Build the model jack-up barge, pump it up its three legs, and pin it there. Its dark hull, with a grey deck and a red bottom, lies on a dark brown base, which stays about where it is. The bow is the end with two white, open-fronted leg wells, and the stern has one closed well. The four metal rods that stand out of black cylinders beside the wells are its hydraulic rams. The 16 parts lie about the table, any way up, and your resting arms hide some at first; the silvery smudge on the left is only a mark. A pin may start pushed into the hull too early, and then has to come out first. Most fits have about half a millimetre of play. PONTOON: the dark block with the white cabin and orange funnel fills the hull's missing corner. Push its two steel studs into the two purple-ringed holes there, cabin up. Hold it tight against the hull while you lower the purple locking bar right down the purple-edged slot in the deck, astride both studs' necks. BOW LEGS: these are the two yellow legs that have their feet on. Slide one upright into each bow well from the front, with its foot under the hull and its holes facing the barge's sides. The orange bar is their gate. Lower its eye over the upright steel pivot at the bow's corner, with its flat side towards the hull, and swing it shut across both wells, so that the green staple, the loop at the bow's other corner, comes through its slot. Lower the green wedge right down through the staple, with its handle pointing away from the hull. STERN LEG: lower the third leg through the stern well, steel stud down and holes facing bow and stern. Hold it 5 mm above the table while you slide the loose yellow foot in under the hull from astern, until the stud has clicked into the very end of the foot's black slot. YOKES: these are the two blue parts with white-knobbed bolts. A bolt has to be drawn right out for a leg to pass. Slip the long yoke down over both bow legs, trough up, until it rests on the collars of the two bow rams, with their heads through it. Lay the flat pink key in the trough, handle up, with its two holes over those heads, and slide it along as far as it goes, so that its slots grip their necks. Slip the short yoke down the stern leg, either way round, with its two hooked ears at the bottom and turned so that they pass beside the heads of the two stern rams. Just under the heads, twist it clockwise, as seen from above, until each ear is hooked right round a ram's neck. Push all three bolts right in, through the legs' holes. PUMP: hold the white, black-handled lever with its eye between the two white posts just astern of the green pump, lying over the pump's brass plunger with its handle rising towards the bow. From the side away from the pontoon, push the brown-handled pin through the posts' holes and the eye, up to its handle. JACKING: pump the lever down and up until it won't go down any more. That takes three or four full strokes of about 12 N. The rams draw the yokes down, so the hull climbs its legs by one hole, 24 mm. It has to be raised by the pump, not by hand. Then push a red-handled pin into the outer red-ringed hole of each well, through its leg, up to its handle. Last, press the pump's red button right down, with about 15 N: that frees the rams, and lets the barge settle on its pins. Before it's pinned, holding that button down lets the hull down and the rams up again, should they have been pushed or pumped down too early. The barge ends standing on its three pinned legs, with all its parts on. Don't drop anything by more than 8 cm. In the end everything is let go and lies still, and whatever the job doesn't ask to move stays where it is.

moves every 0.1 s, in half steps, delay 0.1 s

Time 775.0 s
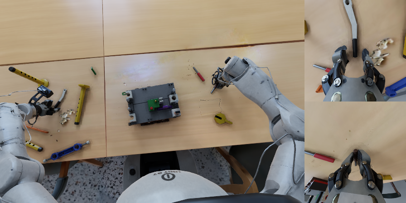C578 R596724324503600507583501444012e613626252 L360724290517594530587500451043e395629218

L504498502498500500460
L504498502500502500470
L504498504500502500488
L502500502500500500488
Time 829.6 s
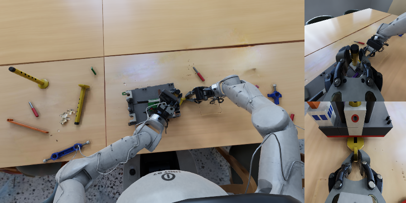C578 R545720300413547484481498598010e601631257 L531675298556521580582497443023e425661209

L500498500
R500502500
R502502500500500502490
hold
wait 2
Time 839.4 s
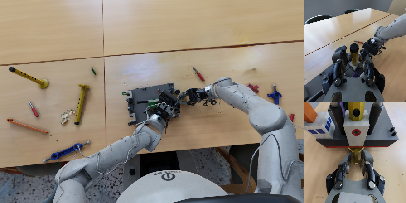C578 R536720297411543484482499598029e600630258 L530675297556521580582497443043e424661209

R561452515 L463468452
R539466512 L477478467
R542482501500510498510 L485494490501506508509
R556490488496520496510 L483502506502512518509
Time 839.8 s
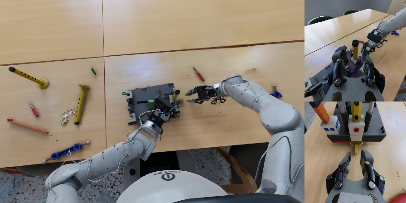C578 R546713298411544485483499599031e606624257 L525671291557522580582497442045e417659205

R564490489496522496506 L483498512504512519506
R560490489496524496500 L484498518504514519500
R564494487496526496500 L485504523504516521500
R564496483494524495500 L483504528504512521500
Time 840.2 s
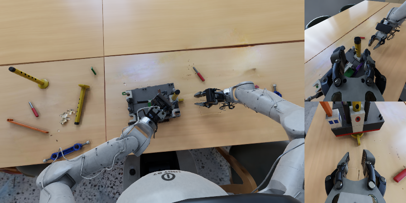C578 R558713295412547498499503600038e618618250 L522673292561529574575509434052e412654209

R564496485494526495500 L483506528504512521500
R566494487497528494500 L483506528504516523500
R564496487497524494500 L483506528504514521500
R563492491496524496500 L483504528504514521500
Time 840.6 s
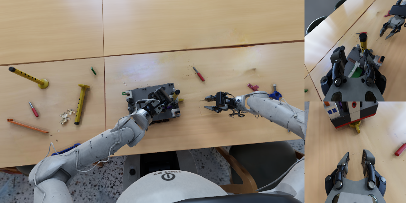C578 R572713291415552511517506598038e628614241 L518675297563537568565521427052e409649215

R567492493496528496500e546488435 L483508526504514523500
R565492493497526494500e542492434 L483508526504512523500
R563488497496526496500 L485508525504514523500
R566486499496528496500 L483508526504516523500
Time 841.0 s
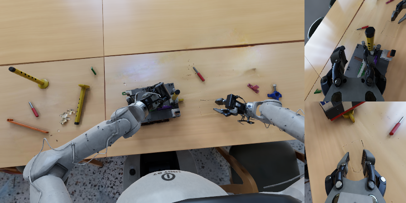C578 R585713289421557523534509594038e636611229 L515677302564546562554532422052e408645220

R566488499498526496500 L483506526504514521500e502486520
R566486499498526496500 L483508526502512520500e506488521
R570486500496528496500 L487506527502514520500
R566486501496526496500 L487502527504514521500
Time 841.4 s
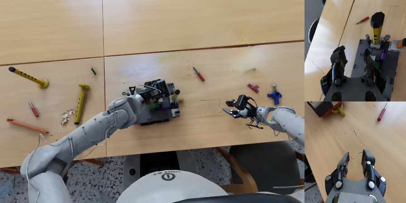C578 R599711288429561535551510586038e641609217 L511680306562555556539540417052e408641224

R566486501496526496500 L487506525504514521500
R570484502498528496500 L487508527504516523500
R566482503498526496500 L487506525504514521500
R566482503498526496500 L487504525504514521500
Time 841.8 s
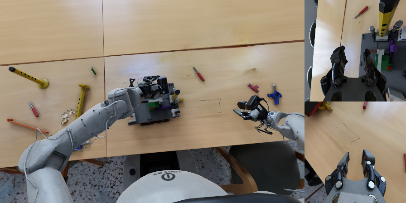C578 R613710286439565545566510575038e644610205 L507682311559563551524547415052e409637230

R570482506498526496500 L487508525502516522500
R568486504498526496500 L489506525504514521500
R570486506499526494500 L487506525504514521500
R576486506497528494500e501490476 L488508521502516522500
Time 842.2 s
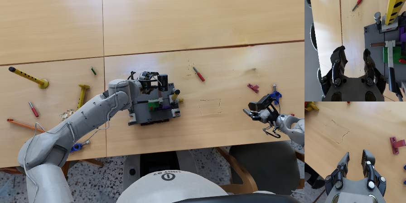C578 R626708286450569553578510562038e644611195 L504684316553571546507551414052e411633235

R568486508496526496500e500488486 L488504521504514521500
R570496502495524493500 L488504517504514521500
R576498502497526494500 L486506515502516522500
R576496508499526494500 L486504515502516520500
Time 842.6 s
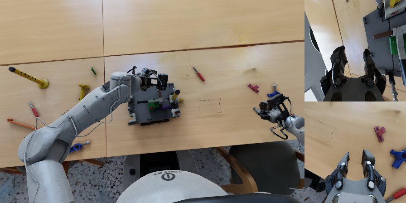C578 R639707287463572558588508547038e644610191 L500686319546578542490551415052e414629239

R575496510497526494500 L486502515504514521500
R577496513497528494500 L485504512504514521500
R575496516499526494500 L487502509502516520500e509460523
R573498516497526494500 L473504507500516520500e504450523
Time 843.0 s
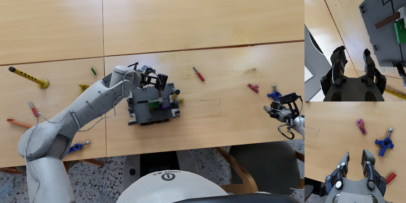C578 R654707288477575562596505529038e644610191 L496688322538584539474550417052e416624243

R575498516497526494500 L461504508502516522500
R573498516496524496500 L455506509500514522500
R573500516497526494500e500492532 L448504496498516522500
R577500517497528494500 L439500487498516522500e482446502
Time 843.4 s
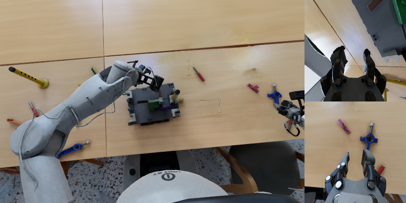C578 R669707291491578562599502511038e645610195 L488689323529589534457544421052e416617245

R571502512497524494500 L438500483498514520500e478440500
R546502505496514496500 L434496481498516522500
R514502502 L432496474498516522500
L433496470498516520500
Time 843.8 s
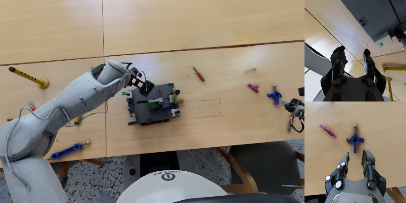C578 R679707293502579561600499498038e645609200 L474689319519594530443535426052e412607245

L433498468498516520500e477446487
L433498468496514522500e481440490
L429494470498516522500
L458496483499510512500
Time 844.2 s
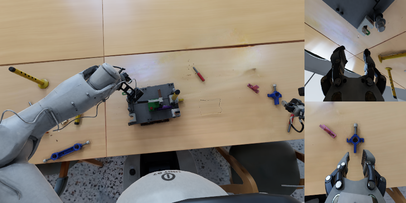C578 R679707293502579561600499498038e645609200 L461689313508596526431524432052e407599242

L460498479497508512500
L447498472496514518500e495450491
L433498468496516522500e495440487
L429498472497516524500
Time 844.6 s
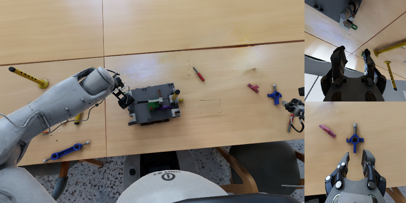C578 R680707293502579561600499498038e645609200 L450689308500597524423515438052e404593239

L433502468498516522500
L436506465496514520500
L438510461497518512500e494454481
L438514461495522506500e491450475
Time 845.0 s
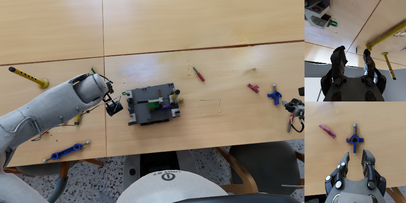C578 R680707293502579561600499498038e645609200 L437689302489597523415503448052e402586236

L432512460495524506500
L458508475498512504500
L463514472496512500500
L455520467496522500500e487482476
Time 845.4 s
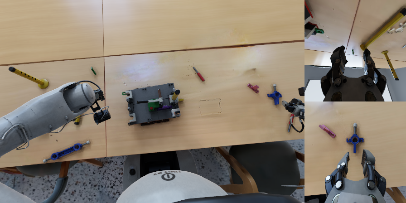C578 R680707293502579561600499498038e645609201 L426692296490597522409499460052e399580231

L441526455496524500500e481484470
L463514472496514500500
L463516470496512500500
L455520469498522500500
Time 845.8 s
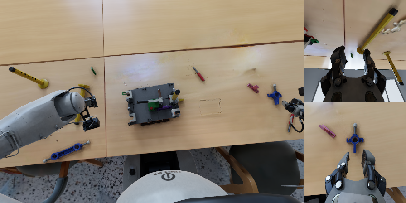C578 R680707293502579561600499498038e645609201 L418696290493597521404499473052e396578226

L441528455494522499500
L463518470496514500500
L461518473496514500500
L455522467496522500500
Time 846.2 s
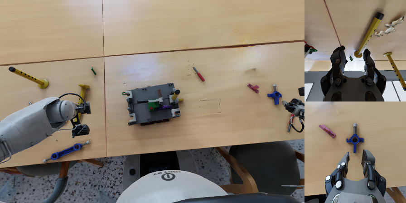C578 R680707293502579561600499498038e645609201 L409700284497598520401499487052e393578222

L444526460496520502500
L461516471496512500500
L468512478498510500500e488508481
L470512481498512500500e488508483
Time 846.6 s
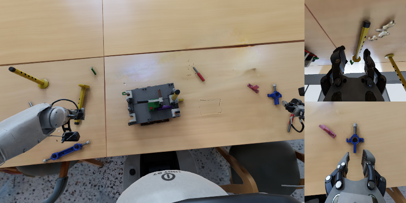C578 R680707293502579561600499498038e645609201 L401704278499598518400499500052e391578218

L472514477496510500500
L478512483498510500500
L481510486498508500500
L485506488
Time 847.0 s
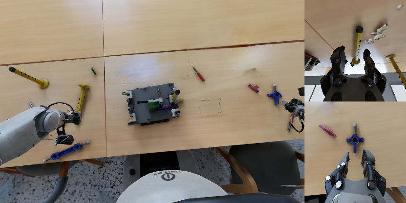C578 R680707293502579561600499498038e645609201 L396707275501599517400500508052e390580216

L489506491500504500500
L491504493e507492509
L491504493500504500500e511490513
L489502493498506502500
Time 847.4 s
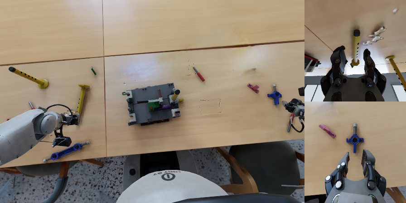C578 R680707293502579561600499498038e645609201 L394708273502599517400500510052e390579216

L489504495
L494502499
hold
hold
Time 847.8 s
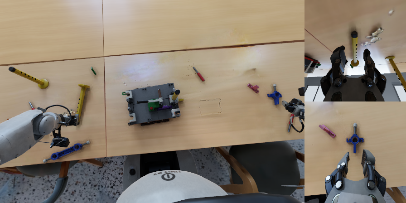C578 R680707293502579561600499498038e644609201 L392708272501599516401500512052e390579217

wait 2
R498524502 L500526498498504500500
R496546504 L500546498
R494546499498500500500 L498544498
R496540498 L500536498
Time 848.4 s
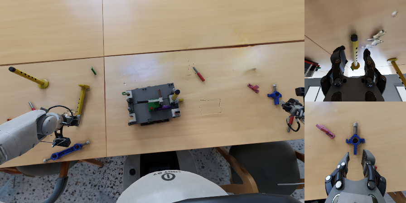C578 R679712294502579562600499497038e644610206 L392714272502599515401500514052e391582220

R498534500 L502532502498502498500
R498532500 L502528500e513516528
R498524500 L500522502e513512524
R498514500 L498512498
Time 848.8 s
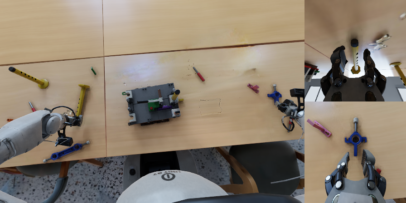C578 R679718295503579562600499497038e643611212 L393720272503599515401501515052e393586224

R500512500 L498512498
R502512502 L500512502
R500514502 L502512502
R500512502 L504510502
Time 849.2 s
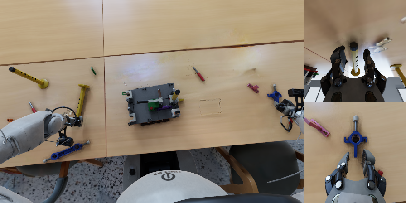C578 R679721295503579561600499497038e642612215 L392722272503599514401500515052e394588226

R500512500 L502512502
R500512500 L502512502
R498508500 L502506502
R498504500500502500461 L502502502500500500460
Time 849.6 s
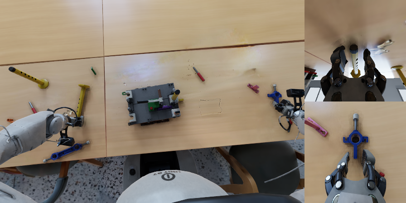C578 R679723296503579561600499497038e641614217 L392724272503599514401500515052e394589227

R500500500500502500461 L502500504500500500460
R498500500500500502474 L502500502500498500461
R498500500500500502490 L502498502500498500478
R500500500500500500490 L502498502500500500478
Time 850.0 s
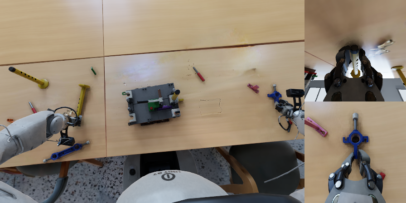C578 R679723296503579561600499496010e641614217 L392725272502599514401500515024e394590228

R498500500500500500490 L502500502500500500478
L500500502
L500498502
L500498500
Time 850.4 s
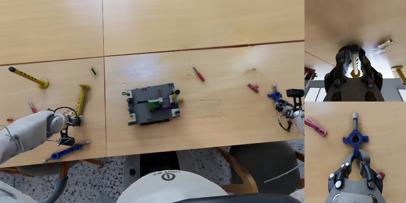C578 R679723296503579561600499496010e641613216 L392725272502599514401500515024e394589227

hold
R494456501 L504454502
R492412501 L506410505
R478408520516490504490 L520414522499488490490
R454432529525476507490 L533442528494478479490
R442458518523470507490 L541460529491476475490
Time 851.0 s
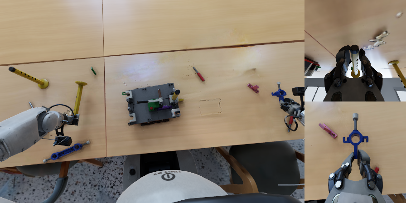C578 R675711296498577563600500503010e644610205 L395712273507599511401506509024e393581223

R444464514523472507490 L542462535493476475490
R440468513521470506490 L544464535491474473490
R440468511521470506490 L545466531489474473490
R440470511521470506490 L543468529491474475490
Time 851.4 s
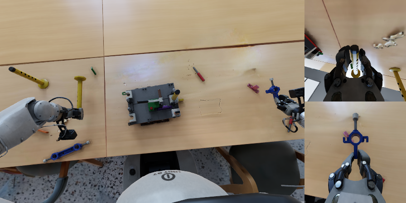C578 R662703299479566573597502526010e644610201 L405705278524597506404525489024e393581223

R441472509519470506490 L545468529491476475490
R441474509519470506490 L545468527489476475490
R443472510520470504490 L543468527489474477490
R443474508520470504490 L543468525489474477490
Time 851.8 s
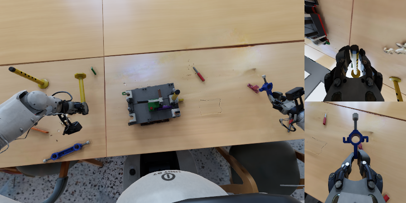C578 R649697301460553575588501547010e644610203 L414699282541591504414540470024e393583224

R443472510519470506490 L540470523491476475490
R443474506519468506490 L536472520491476473490
R443472506520468504490 L534474518491474473490
R443474504518470504490 L534474518491472475490
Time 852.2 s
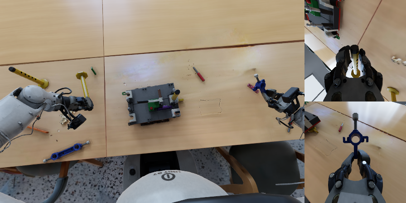C578 R636690303441539571575495566010e643610209 L423693286556582506429552452024e392586224

R443468506520470504490 L534472518489474475490
R443466502510470499490 L534474516491476475490
R443464502501470492490 L530476515493476477490e486518482
R459462509503480494490 L521482508494484483490e488516485
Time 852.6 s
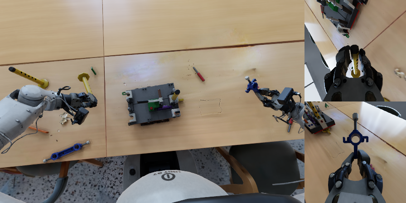C578 R624685302426534558558490580010e642610214 L430688290568572512450558437024e391588223

R457456509505478494490 L523480511494484481490
R448458498501472492490 L529476511492480479490
R457456505503480494490e501500492 L523482509494484483490
R459456506503480494490 L523482509494484483490
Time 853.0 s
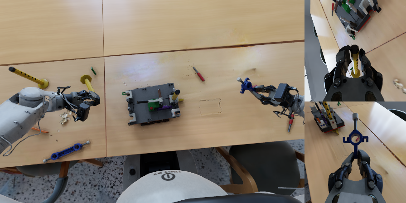C578 R614678302419538544543487589010e643609213 L435685292575563518466561428024e389591220

R452458497501474492490 L527478511492480479490
R458462499501478494490 L523482509494484483490
R453456503503476494490 L523482509494484483490
R448456498501472490490 L529476513492478479490
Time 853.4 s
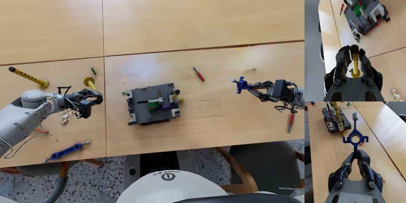C578 R606671301415543531527486595010e643607213 L440681293580555524482560422024e388592219

R455456503503478494490 L523480509494484483490
R455456503503476492490 L523482507494484483490
R446458500501470490490 L525480511492480479490
R454466501501476492490 L521484506494486483490
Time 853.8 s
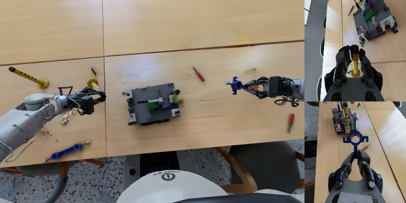C578 R596664300414548515509484598010e641600220 L445678296582546533501557418024e387593217

R454474501499480490490 L512490503494484483490
R444478498497476488490e471446545 L508492505492480479490
R446474500501478492490 L504496500492484483490
R446482500501482490490 L504494502494486483490
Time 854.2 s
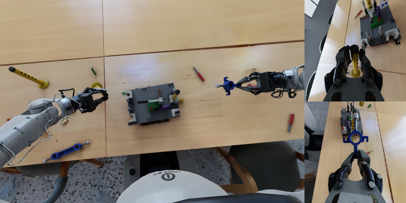C578 R586659300416554501491485598010e636590228 L448676297583538541518551416024e386595215

R438488499500482486490e463454540 L506492505494484481490
R425480502500478486490e452444549 L506494503494484481490e492518481
R427490502500478484490 L506494503494484483490e492518481
R427498502498480486490 L506492503492482481490
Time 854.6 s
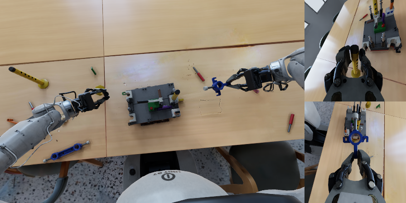C578 R574656300422562490477486596010e628582236 L449675297582530548533545417024e385598213

R423498502497480488490 L506492503492482481490
R454500501499488492490e448464534 L504496500497490490490
R454500501499488492490e440460534 L504496500497490490490
R445502502498484486490 L504492504496486483490
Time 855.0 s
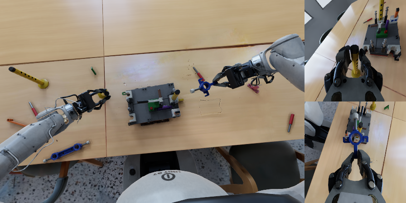C578 R561656300429568481465490593010e618576244 L450675298580524556546537419024e384600211

R425496504500480486490 L504494502494484481490
R453500503501488490490 L504494502495490489490
R453500503501488490490e433476525 L504494502495490489490
R441500504499486488490e412474532 L504490504496484483490
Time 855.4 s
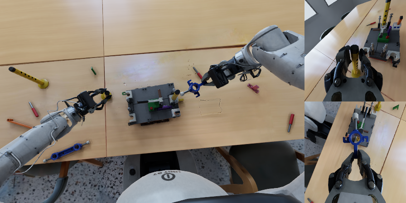C578 R550656301438573473454493589010e607571251 L451674298576519562556529422024e384601210

R425498504500480486490 L506494503494482481490
R455500505499488490490 L504496500495490487490
R466524502499492494490 L504494500496488485490
R471542505499494494490e441512524 L504492504494484481490
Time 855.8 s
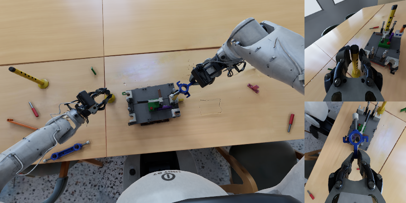C578 R540657301447578467445498584010e592568256 L452674299571514569566520428024e384602210

R470544501498492496490e435510523 L508494501494486483490
R488526501 L508492503494482481490
R498508502 L510492503493476475490
Re472490499 L522498502494484481490
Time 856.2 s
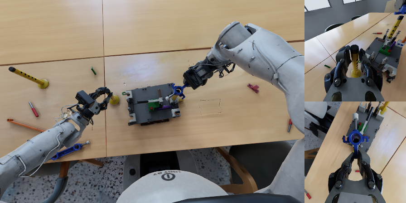C578 R536663301450579465442500581010e584570259 L452673300562509578577506437024e384604210

Re462488498 L532502502497496492490
R504500502 L528498505
R502498504 L521498506500498496490e504512504
R498496502 L517498506e502512502
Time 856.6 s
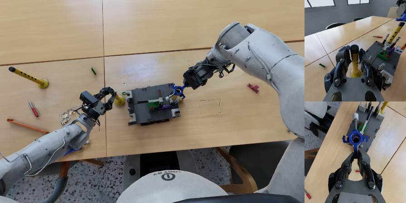C578 R536664301450579465442500581010e579569259 L457674301559507580580501441024e385606212

R498496502e472492499 L516500504
R498496502e466492498 L514498504
L512498503
L512498503500498498490
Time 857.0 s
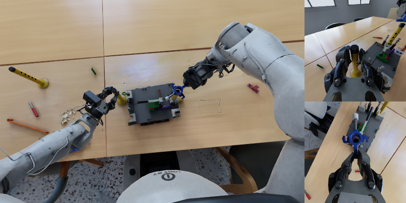C578 R536663301450579465442500582010e576568259 L459674301559507581581500441024e386608213

L512498503
R498498502 L508496501
Re488498499 L504494502
Re488498499 L502494502
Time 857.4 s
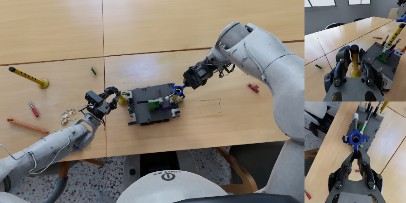C578 R536663301450579465442500582010e575568259 L461675301558507581581499442024e386609214

L500494502
L500494502
L500496502
L500496502
L500494502
L500494502
L500496502
L500496504
L500494504
L500494502
L500496502
L500496502
L500494502
L500494502
L500494502
L500496502
L500496502
L500496504
L500496504
L500496502
L500496502
L500496502
R500502502 L504496504
R500504502502498500490 L507494507
